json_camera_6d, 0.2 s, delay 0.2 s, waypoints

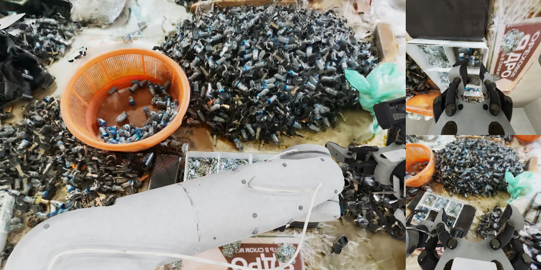R 287 1 532, -24 -49 84, 96 -24 13, 121. L 152 173 636, 1 41 91, -3 91 -41, 22. Camera 717, 0 -41 -91
{"right": {"position": [0.287, 0.001, 0.532], "rotation": [-0.142, -0.837, -0.529, 0.961, -0.243, 0.128], "gripper": 0.121}, "left": {"position": [0.152, 0.173, 0.636], "rotation": [0.999, 0.029, -0.020, -0.035, 0.911, -0.410], "gripper": 0.022}}

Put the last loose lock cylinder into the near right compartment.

{"right": {"position": [0.287, 0.001, 0.532], "rotation": [-0.142, -0.837, -0.529, 0.961, -0.243, 0.128], "gripper": 0.121}, "left": {"position": [0.111, 0.151, 0.583], "rotation": [0.995, -0.073, -0.071, 0.037, 0.910, -0.413], "gripper": 0.064}}
